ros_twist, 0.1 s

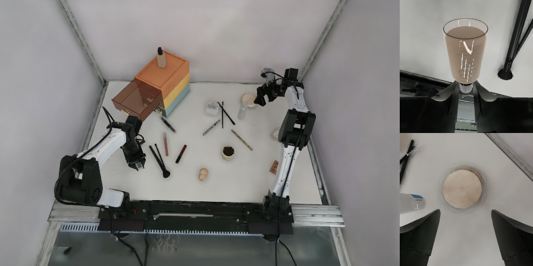R 584 -330 90, 54 57 -62, 72 -69 0, 85. L 179 255 74, -1 1 -100, 44 -90 -1, 21. Camera -196 -7 989, 52 0 -86, 2 -100 1

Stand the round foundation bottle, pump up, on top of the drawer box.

right_twist: {linear: {x: 0.000, y: 0.000, z: 0.000}, angular: {x: 0.00, y: 0.00, z: 0.00}}
right_gripper: {position: 0.085}
left_twist: {linear: {x: 0.000, y: 0.000, z: 0.000}, angular: {x: 0.00, y: 0.00, z: 0.00}}
left_gripper: {position: 0.000}
